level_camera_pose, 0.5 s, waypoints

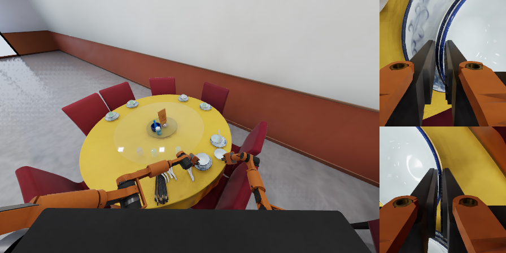R 287 902 559, -11 87 48, 18 49 -85, 3. L 70 885 511, 37 87 33, 64 -50 59, 7. Base. Camera 958, 0 68 73, 100 -1 0
R572725390489587548518549415003 L518721378537587533564450559007 B500500500

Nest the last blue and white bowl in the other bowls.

R571715390489587548519549415000 L518721378537587533564450559000
